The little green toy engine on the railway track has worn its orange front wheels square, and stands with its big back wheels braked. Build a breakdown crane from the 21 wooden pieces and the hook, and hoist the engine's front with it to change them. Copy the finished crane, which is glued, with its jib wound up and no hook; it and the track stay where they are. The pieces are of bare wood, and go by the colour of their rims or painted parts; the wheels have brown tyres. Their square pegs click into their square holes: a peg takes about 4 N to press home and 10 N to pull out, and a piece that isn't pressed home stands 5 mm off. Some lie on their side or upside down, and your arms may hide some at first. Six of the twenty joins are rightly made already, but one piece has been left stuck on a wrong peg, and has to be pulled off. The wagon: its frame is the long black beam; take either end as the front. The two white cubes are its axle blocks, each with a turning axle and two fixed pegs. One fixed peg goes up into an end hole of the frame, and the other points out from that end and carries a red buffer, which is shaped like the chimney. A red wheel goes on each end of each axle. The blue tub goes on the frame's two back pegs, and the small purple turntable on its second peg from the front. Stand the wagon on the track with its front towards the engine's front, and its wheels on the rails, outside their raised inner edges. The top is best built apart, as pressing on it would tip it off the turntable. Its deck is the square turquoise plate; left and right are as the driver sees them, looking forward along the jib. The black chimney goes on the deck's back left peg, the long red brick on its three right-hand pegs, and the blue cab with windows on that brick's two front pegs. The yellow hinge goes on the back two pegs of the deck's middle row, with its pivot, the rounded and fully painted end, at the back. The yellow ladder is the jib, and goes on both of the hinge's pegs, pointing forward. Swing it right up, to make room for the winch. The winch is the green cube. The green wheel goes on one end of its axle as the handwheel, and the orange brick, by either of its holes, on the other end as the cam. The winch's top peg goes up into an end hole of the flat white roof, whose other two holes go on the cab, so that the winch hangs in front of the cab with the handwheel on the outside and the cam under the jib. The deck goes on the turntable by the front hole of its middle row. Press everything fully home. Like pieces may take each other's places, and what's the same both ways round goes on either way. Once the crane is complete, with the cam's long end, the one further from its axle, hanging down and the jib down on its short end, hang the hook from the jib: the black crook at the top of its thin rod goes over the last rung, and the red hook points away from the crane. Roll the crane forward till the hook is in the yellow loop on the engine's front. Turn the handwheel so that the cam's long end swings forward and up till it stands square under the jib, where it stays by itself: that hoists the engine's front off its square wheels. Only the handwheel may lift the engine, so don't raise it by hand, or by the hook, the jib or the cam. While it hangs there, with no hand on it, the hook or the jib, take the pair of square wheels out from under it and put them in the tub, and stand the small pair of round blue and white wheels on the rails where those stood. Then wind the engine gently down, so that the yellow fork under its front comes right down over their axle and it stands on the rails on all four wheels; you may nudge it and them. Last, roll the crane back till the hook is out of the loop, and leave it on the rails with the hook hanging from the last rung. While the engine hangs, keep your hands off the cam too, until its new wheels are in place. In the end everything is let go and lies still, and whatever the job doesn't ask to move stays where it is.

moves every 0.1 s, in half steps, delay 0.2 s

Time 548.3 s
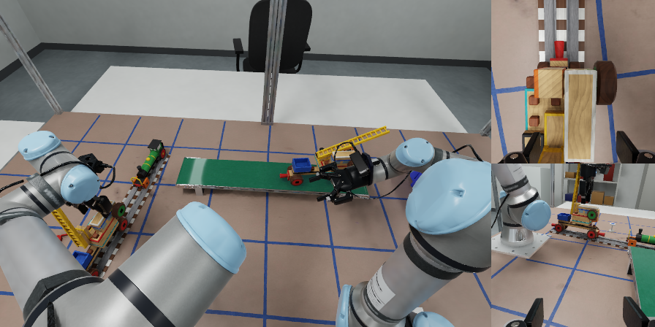C548 R554673371406531484481493598072 L383680352499600502598501480072

L474262518
L485234509
L494290505
L508286495
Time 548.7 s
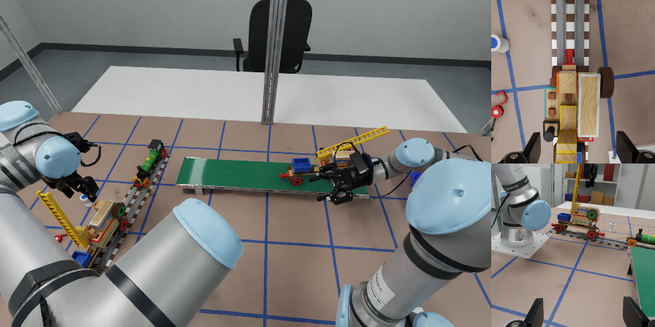C548 R554673371406531484481493598072 L379659355499600502598501480072

L519292486
L528294479
L534312475
L530354477
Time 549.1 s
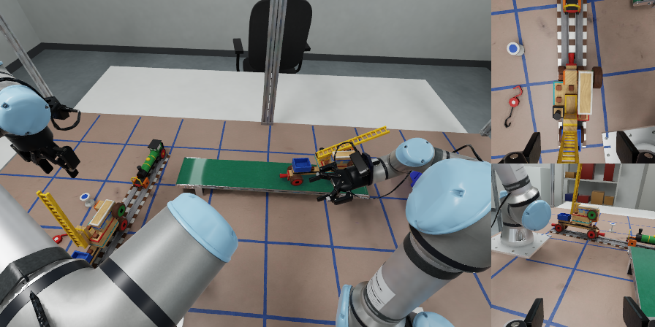C548 R554673371406531484481493598072 L379632355499600502598501480072

L522402482
L515444489
L507472493
L504488498
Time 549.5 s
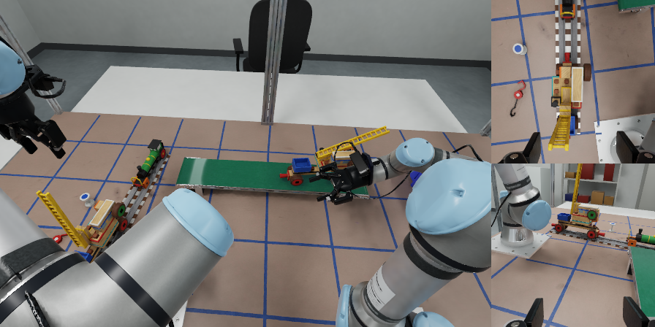C548 R554673371406531484481493598072 L382613352499600502598501480072

L502494500
hold
hold
L498504496
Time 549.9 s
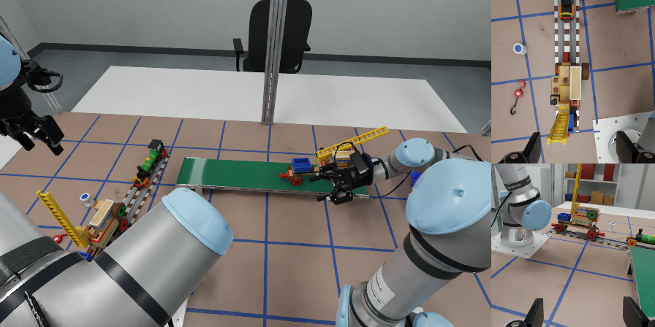C548 R554673371406531484481493598072 L383611352499600502598501480072

L493518485503500494500
L485534469509502489500
L480556452514502483500
L472574440524504480500
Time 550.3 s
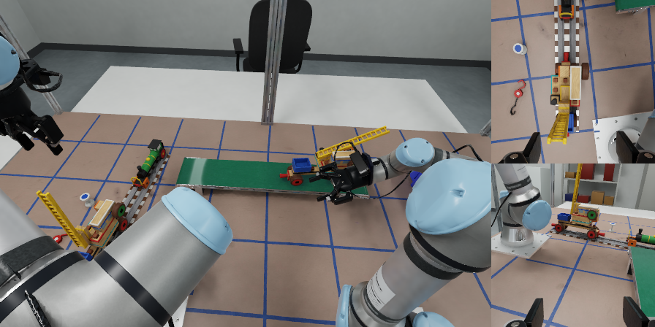C548 R554673371406531484481493598072 L383611351500600502598501480072

L468588435532504479500
L464596433541502482500
L460598437545500490500
L459596445548498496500
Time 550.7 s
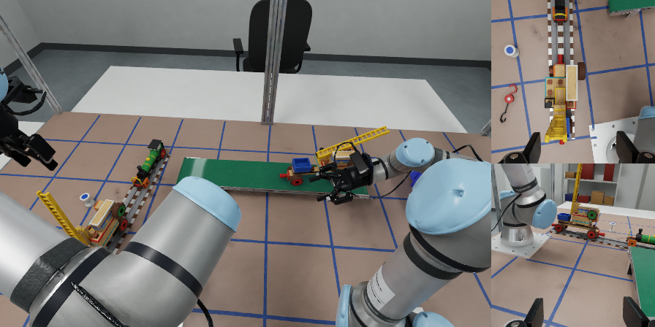C548 R554673371406531484481493598072 L380619345508599511598494479072

L458588454544498502500
L461574463539498507500
L468556475531498507500
L478538484521498506500
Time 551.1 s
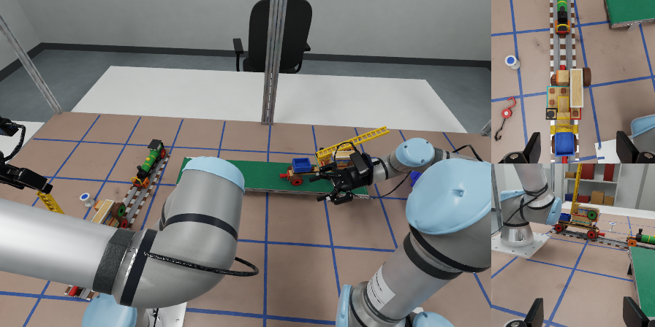C548 R554673371406531484481493598072 L375630338511595529597495478072

L487524491512498505500
L493514495506498501500
L496508498
L498506498
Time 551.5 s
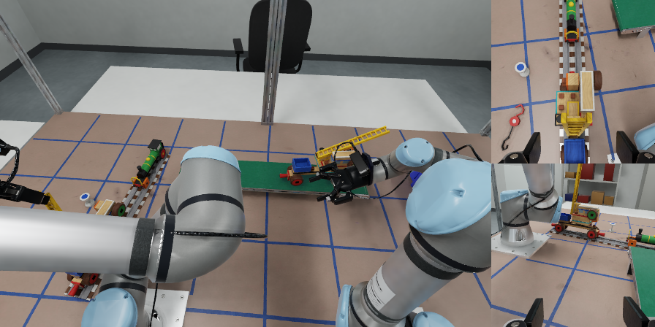C548 R554673371406531484481493598072 L372635336509592539598500478072

hold
hold
hold
hold
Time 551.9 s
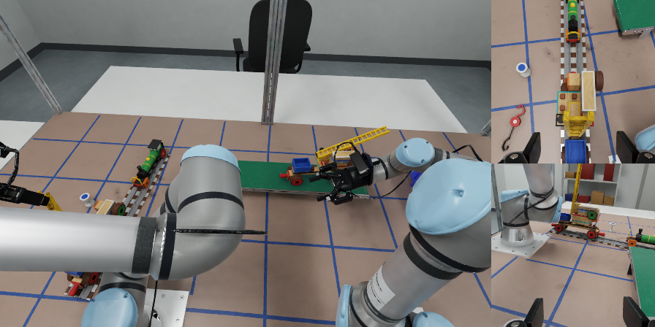C548 R554673371406531484481493598072 L372635335508592539598500479072

hold
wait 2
L502508504500500500479
L503516508500500500479
L503522512500500500479
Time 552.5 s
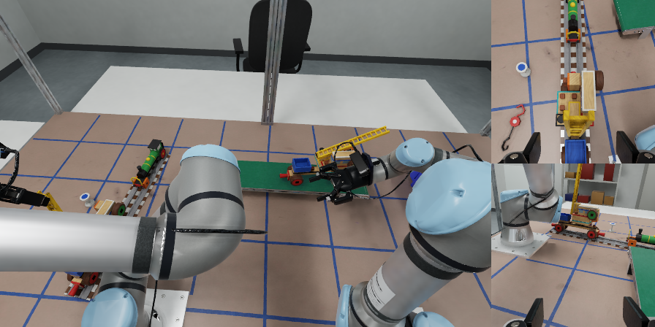C548 R554673371406531484481493598072 L371636335508592539598500479072

L503522512
L503524514500500500489
L503524512
L503524512
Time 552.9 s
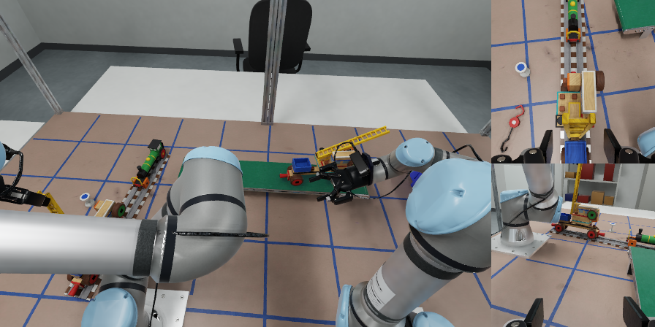C548 R554673371406531484481493598072 L372638336508592539598500479051

L503522510
L503520510
L503518510
L503516508
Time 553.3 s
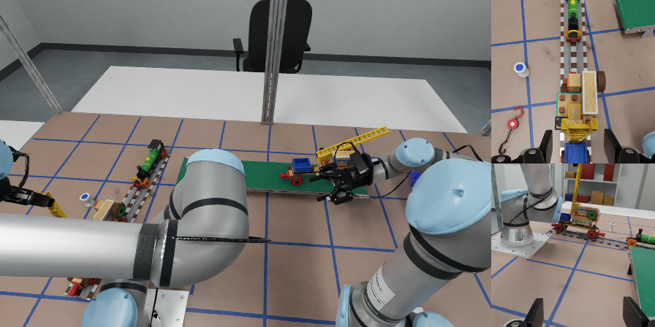C548 R554673371406531484481493598072 L372641337508592539598500479051

L503516508
L501514506
L501514506
L501512506
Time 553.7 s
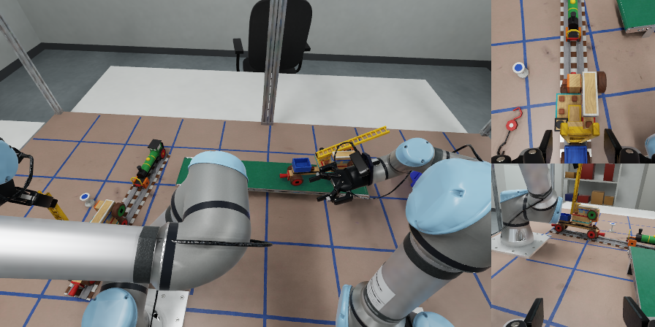C548 R554673371406531484481493598072 L372643338508592539598500479051

L503510506
L503510506
L502508504
L502508504
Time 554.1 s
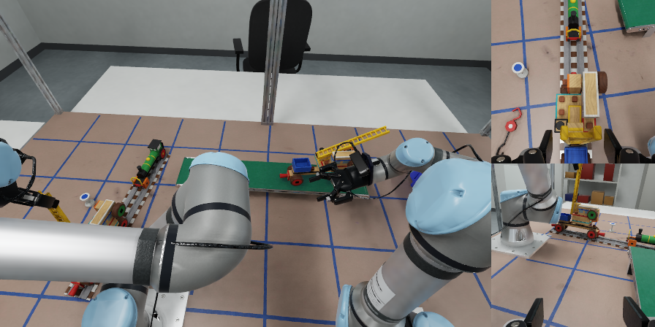C548 R554673371406531484481493598072 L372644339508592539598500479051

L500506504
L500506504
L500506504
L500506504
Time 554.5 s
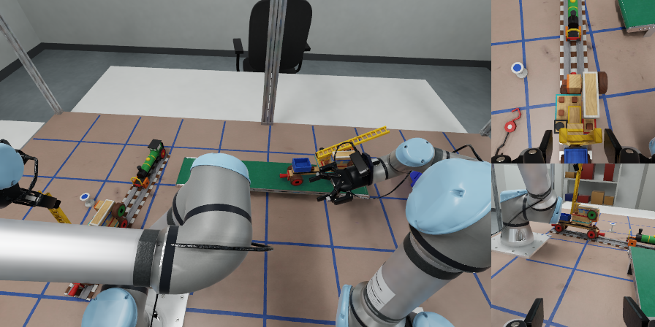C548 R554673371406531484481493598072 L372645339508592539598500479051

L500508504
L502508504
L502508504
L502508504
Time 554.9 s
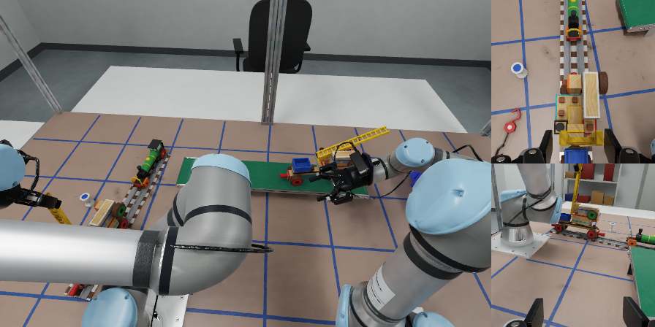C548 R554673371406531484481493598072 L372646340508592539598500479051

L500506504
L500504502500500500460
L500502502500500500460
L500502502500500500460
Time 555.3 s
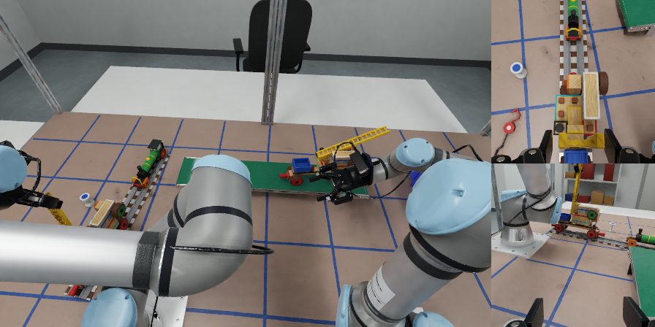C548 R554673371406531484481493598072 L373647340508592539598500479051

hold
L500500500500500500460
L500500500500500500468
L500500500500500500468
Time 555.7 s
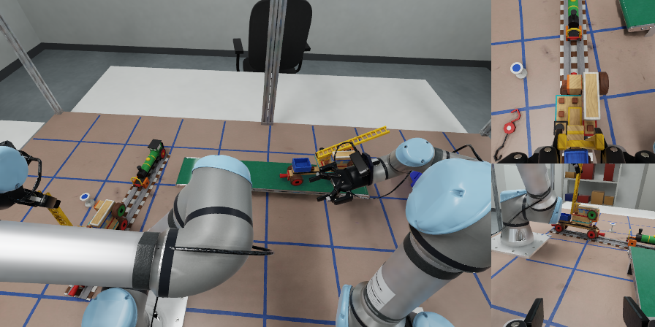C548 R554673371406531484481493598072 L373647340508592539598500479032

L500500500500500500468
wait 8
L503500506496500500490
L503500512492500501490
L506502524486500503490
L507502532480500504490
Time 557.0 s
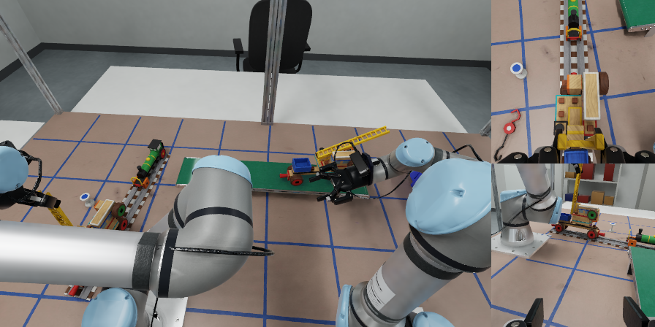C548 R554673371406531484481493598072 L373647341508592539598500479032

L507500534480500506490
L507502537478500506490
L508502541476500506490
L508504543474500506490
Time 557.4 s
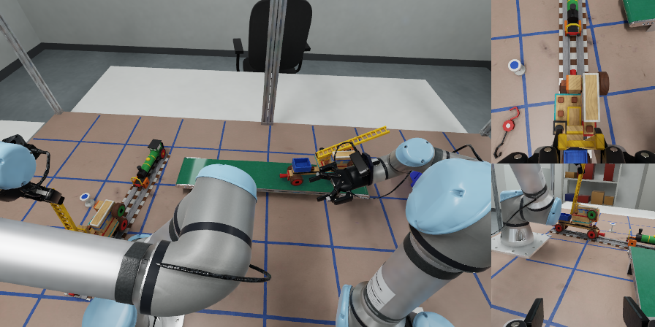C548 R554673371406531484481493598072 L373647344507594533598500479032

L508504543476500506490
L508506543476500506490
L508508543474500506490
L508508543474500506490
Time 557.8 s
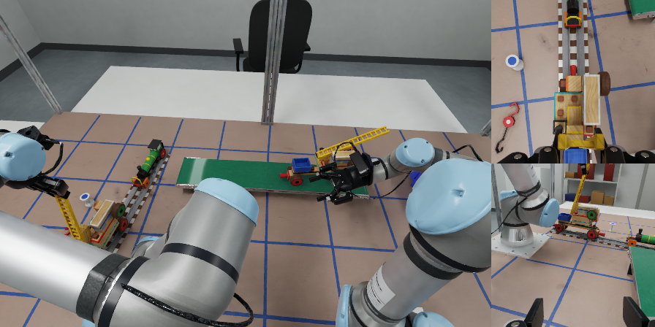C548 R554673371406531484481493598072 L375648349505597523598500479032

L508510541476500506490
L508510541474500506490
L508512543474500506490
L508514543474498506490
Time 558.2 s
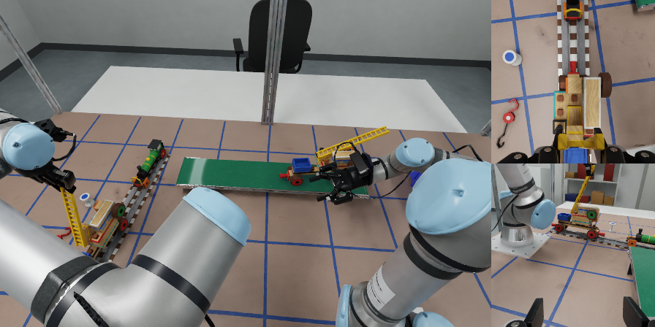C548 R554673371406531484481493598072 L376649354503599513598500479032

L508514541476498506490
L508516541476498506490
L508516541476500506490
L508518541474500506490
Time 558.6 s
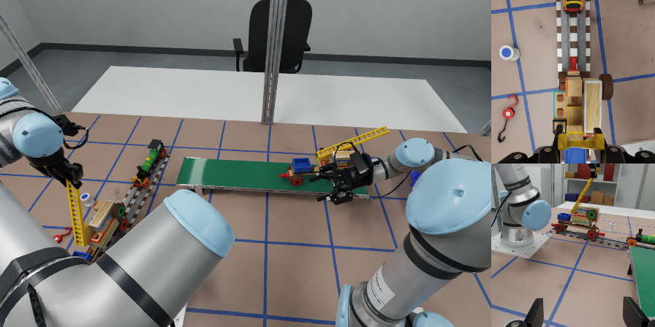C548 R554673371406531484481493598072 L377651359501600502598500479032

L508516539474500506490
L505518538474500506490
L505520538474500506490
L506522540474500506490
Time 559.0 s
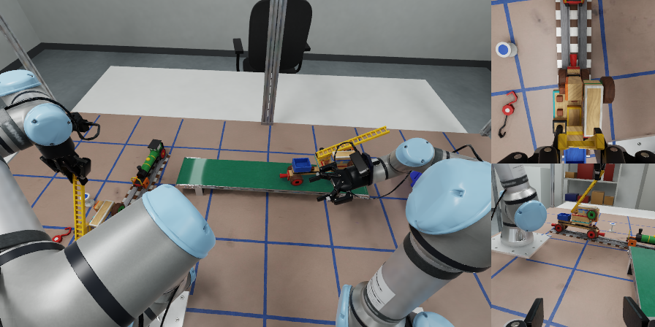C548 R554673371406531484481493598072 L378653363498600492598500479032

L505522538476500506490
L507524537476500506490
L507524535474500506490
L507526535474500506490
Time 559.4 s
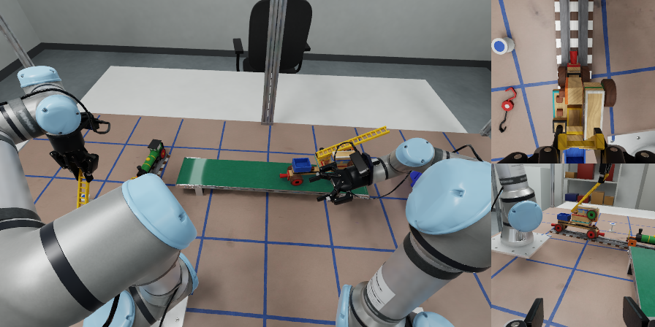C548 R554673371406531484481493598072 L379656368496598482598500480032

L505526534474500504490
L505528534474500504490
L505528534474500504490
L505530534474500506490
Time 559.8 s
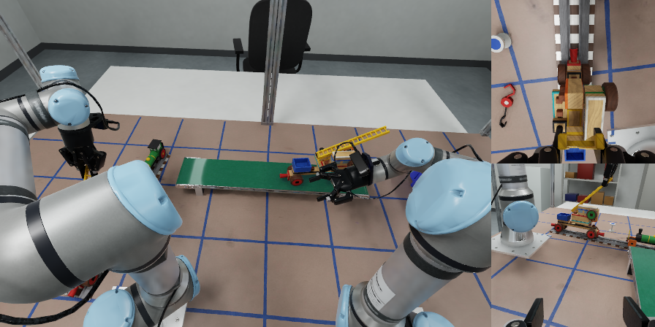C548 R554673371406531484481493598072 L379659372494596471598500480032

L505530532476500506490
L505530532476500506490
L505532530476500506490
L505534530474500506490
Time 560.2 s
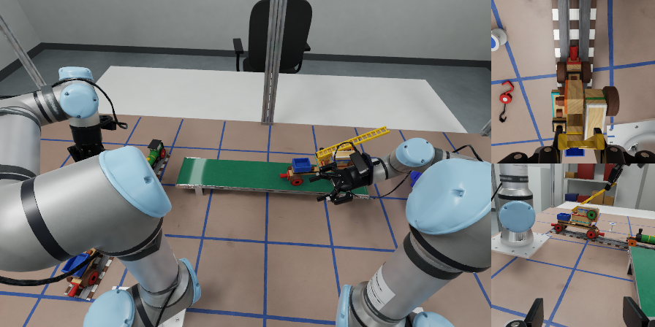C548 R554673371406531484481493598072 L380663376492592461598500480032

L505532528476500506490
L505534528474500506490
L504534526474500506490
L504536526474500506490
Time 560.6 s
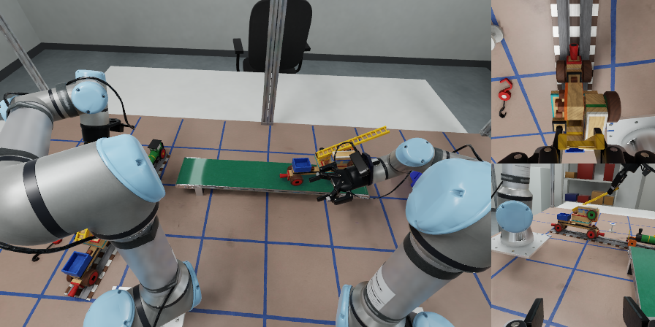C548 R554673371406531484481493598072 L381667379490587452598500480032

L504536524476500506490
L504536524476500504490
L504538524474500504490
L502540522474500504490
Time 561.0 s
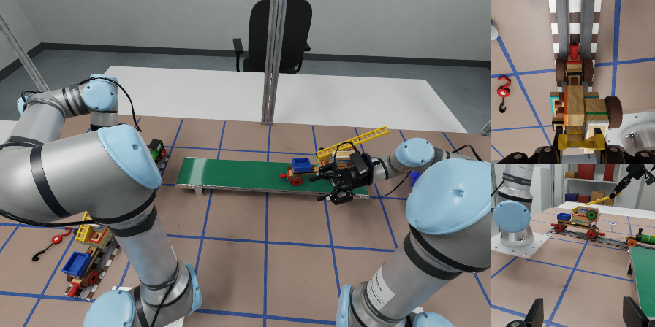C548 R554673371406531484481493598072 L382672382488582443598500480032

L502538522474500504490
L502538520474500506490
L504538518476500506490
L503538516476500506490
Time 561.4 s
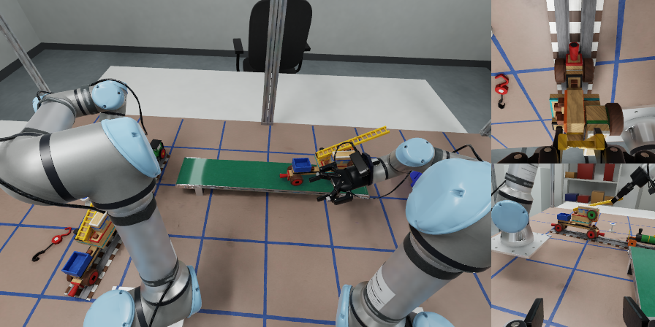C548 R554673371406531484481493598072 L382676385487575435598500480032

L501530514482500504490
L501524510484500503490
L501520508488500503490
L501514506492500503490
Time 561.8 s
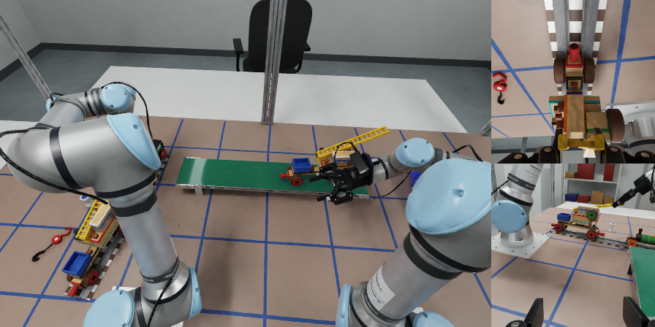C548 R554673371406531484481493598072 L382681386485568428598500480032

L501512506494500503490
L500506504496500500516
L498504504498500500516
L498502502498502500516
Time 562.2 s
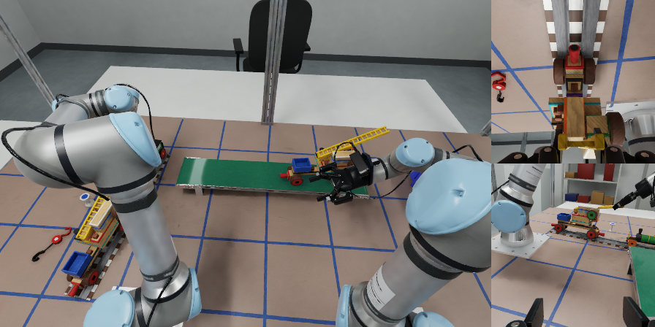C548 R554673371406531484481493598072 L383683387485565426598500480032

L498500502498502500516
L498500502500502500515
hold
hold
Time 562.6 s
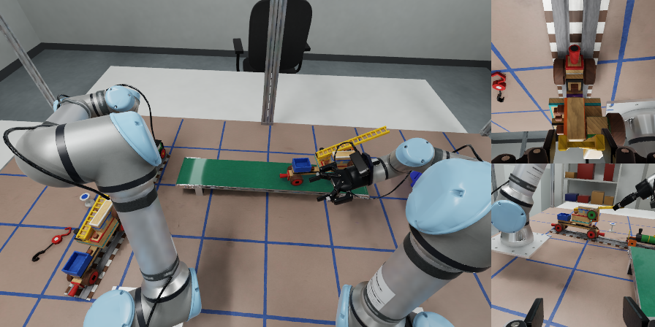C548 R554673371406531484481493598072 L382683387484564425598500480047

hold
hold
hold
hold
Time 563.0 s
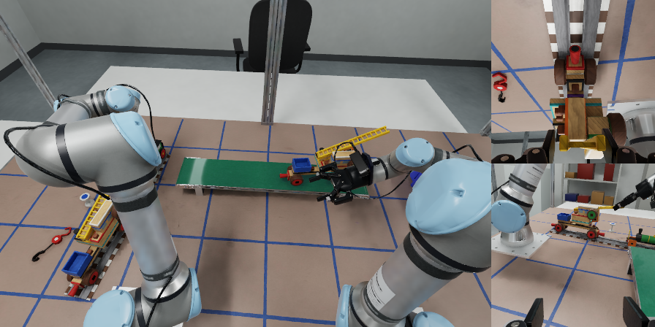C548 R554673371406531484481493598072 L382683387484565425598500479047

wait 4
L502500500
L502498502
L503490510
L506482520
L507476530
L507474535500500500525
L507472537500500500525
L507474534500500500525
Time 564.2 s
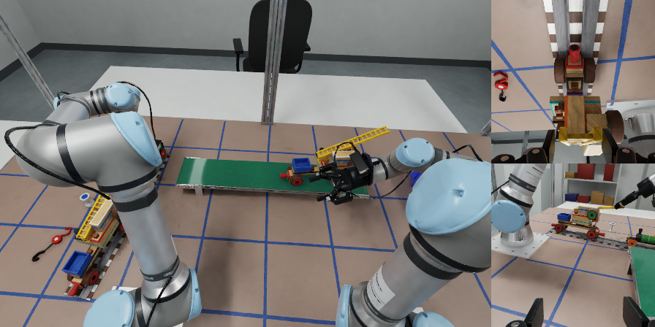C548 R554673371406531484481493598072 L383681389484565425598500479047

L504480526500500500525
L504488518498500500515
L501494512
L501498506
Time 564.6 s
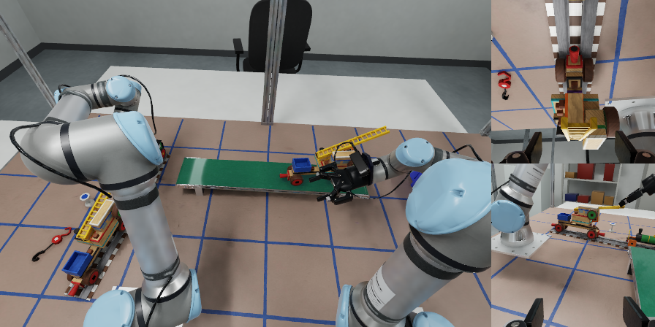C548 R554673371406531484481493598072 L384678393484565425598500479071

L500500504
hold
hold
hold
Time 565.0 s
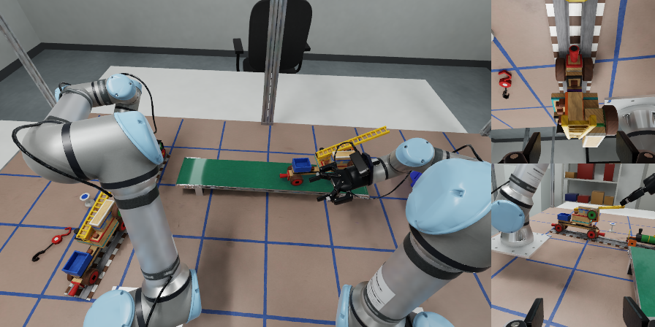C548 R554673371406531484481493598072 L384677394484564425598500480072

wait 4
L480472484508474503500
L448416455519428512500
L432388440524404516500
L441396445521416514500
L458424460515440509500
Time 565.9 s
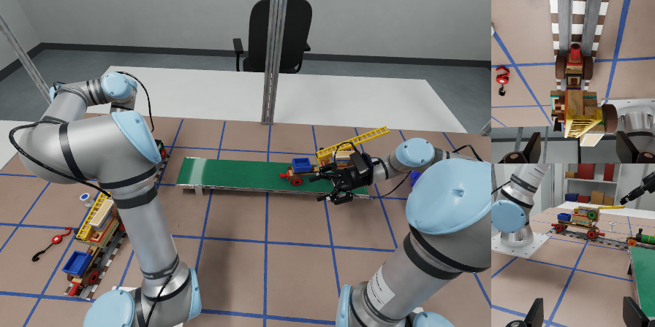C548 R554673371406531484481493598072 L382674392491566425599502490072

L476454476509466505500
L489476489504482502500
L495488494502492502500
L498492498
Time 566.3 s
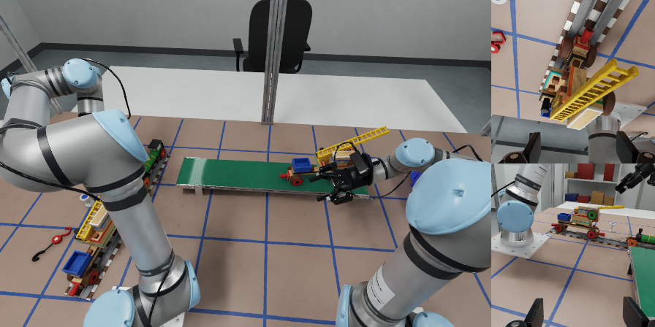C548 R554673371406531484481493598072 L376664387509571430598506518072

L500496498
hold
hold
hold
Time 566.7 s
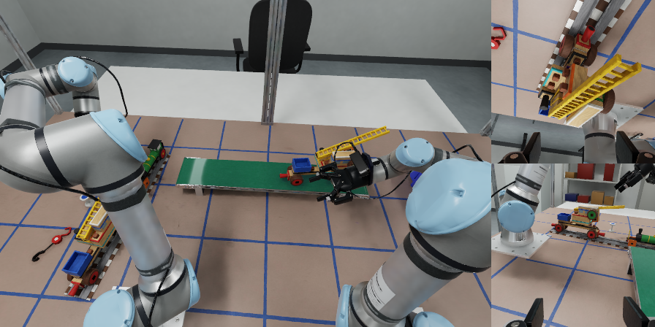C548 R554673371406531484481493598072 L375663386510572431597507521072

L496510498500494500500
L479530490504476502500
L456562476509450505500
L428598460513416511500
L403630445517384514500
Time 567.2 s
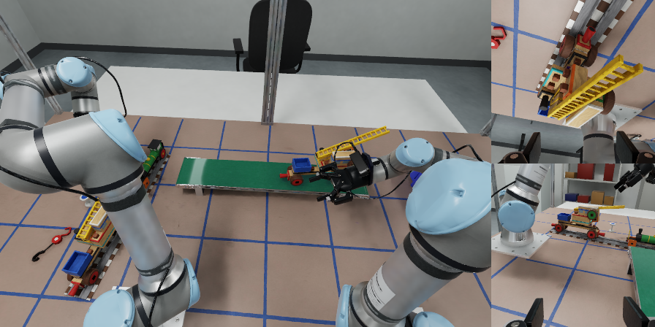C548 R554673371406531484481493598072 L374664386512572432597507525072

L381656428518354518500
L364672414518328518500
L350678401518310516500
L384636420513350511500
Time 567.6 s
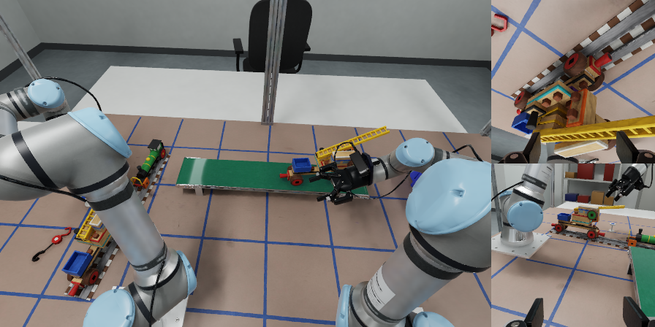C548 R554673371406531484481493598072 L364678380535578447577509564072

L380630413513342507500
L379622405512338503500
L370618391514324499500
L369610381516320495500
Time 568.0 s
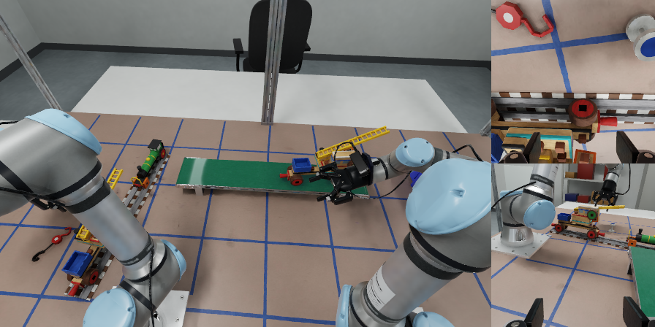C548 R554673371406531484481493598072 L348697369554583485517507598072

L377592381517328490500
L393572385517346488500
L415550401517374488500
L439534423513406491500
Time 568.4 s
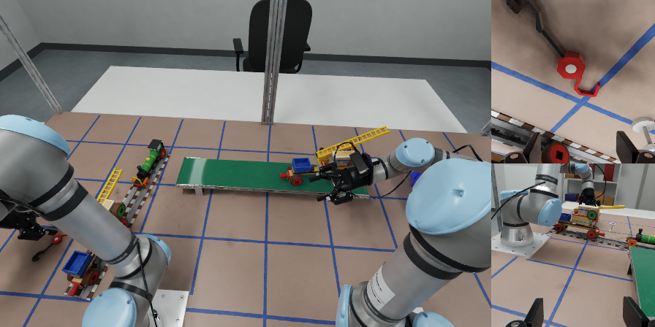C548 R554673371406531484481493598072 L332710356549582530447501585072

L461520449509440493500
L479510472506466495500
L491506485504482498500
L495504494502492498500
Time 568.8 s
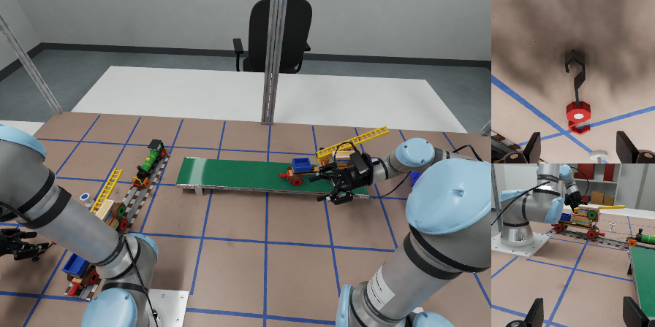C548 R554673371406531484481493598072 L324715346534578553416500554072

hold
hold
hold
hold
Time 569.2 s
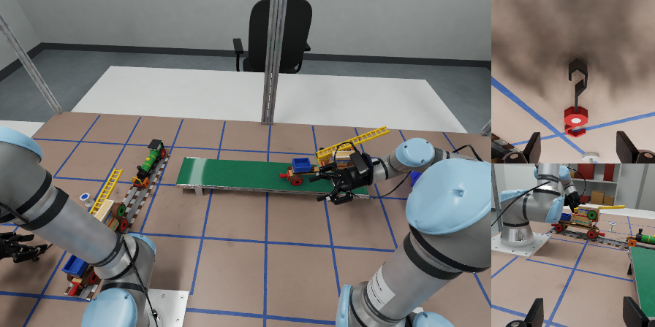C548 R554673371406531484481493598072 L323715345532577556413500550072

hold
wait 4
L505508506500500500479
L509516513500500500479
L512520517502500500479
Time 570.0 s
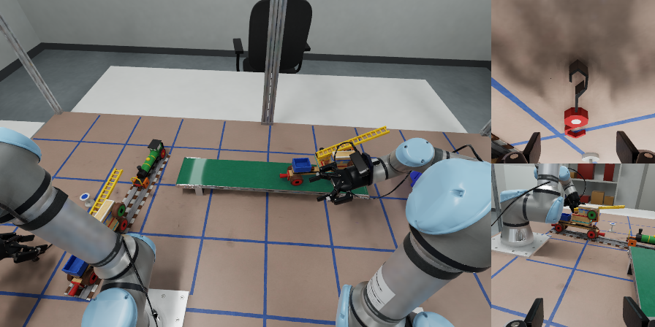C548 R554673371406531484481493598072 L323716345532577556413500549072

L514526521
L514530525502500500488
L512526521
L512528523
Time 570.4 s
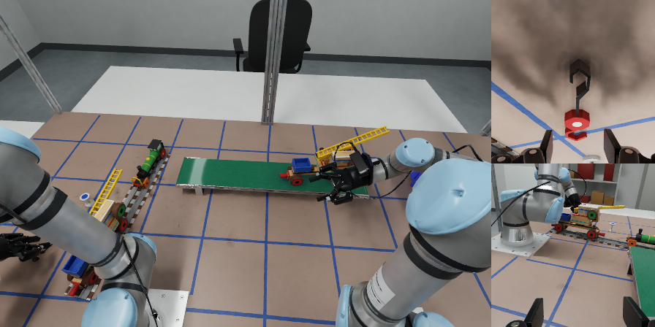C548 R554673371406531484481493598072 L324718347532576556413500549051

L512528521
L512528521
L510522517
L507518513
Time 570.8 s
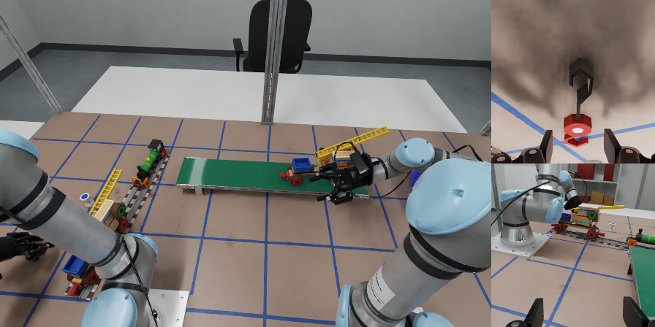C548 R554673371406531484481493598072 L326721349532576556413500550051

L507516513
L505512510
L505510510
L503506506500500500460
